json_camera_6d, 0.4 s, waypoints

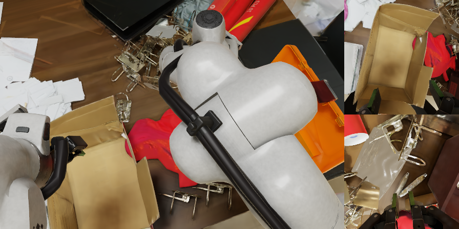R 124 -125 1109, 9 34 94, 72 63 -30, 22. L -236 113 695, 4 16 99, 74 -67 8, 88. Camera 1049, 0 -46 -89
{"right": {"position": [0.124, -0.125, 1.109], "rotation": [0.690, -0.700, 0.186, 0.719, 0.630, -0.295], "gripper": 0.022}, "left": {"position": [-0.236, 0.113, 0.695], "rotation": [-0.674, -0.725, 0.143, 0.737, -0.671, 0.077], "gripper": 0.088}}

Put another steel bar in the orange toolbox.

{"right": {"position": [0.123, -0.099, 1.161], "rotation": [0.943, -0.334, -0.001, 0.300, 0.848, -0.436], "gripper": 0.023}, "left": {"position": [-0.236, 0.113, 0.695], "rotation": [-0.675, -0.724, 0.143, 0.736, -0.672, 0.076], "gripper": 0.087}}
